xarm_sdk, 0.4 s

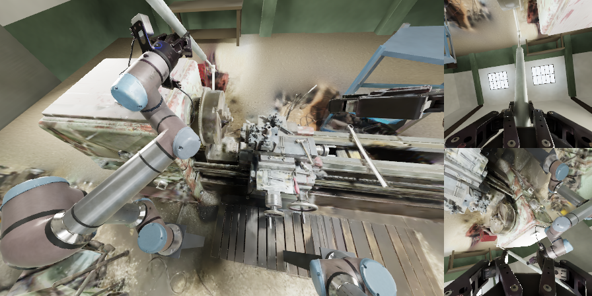R 280 -99 968, 50 71 -50, -65 69 32, 60. L 588 308 978, 99 -15 6, 14 98 15, 30. Camera 31 77 1162, 54 14 -83, 14 -99 -7
right.set_servo_cartesian([279.5, -99.1, 967.9, 147.2, 53.6, -164.2])
right.set_gripper_position(579)
left.set_servo_cartesian([588.4, 307.7, 977.6, 68.6, 80.4, 60.2])
left.set_gripper_position(295)

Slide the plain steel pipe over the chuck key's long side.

right.set_servo_cartesian([279.6, -99.0, 967.7, 147.2, 53.6, -164.2])
right.set_gripper_position(584)
left.set_servo_cartesian([609.1, 307.4, 960.2, 68.6, 80.4, 60.1])
left.set_gripper_position(1)
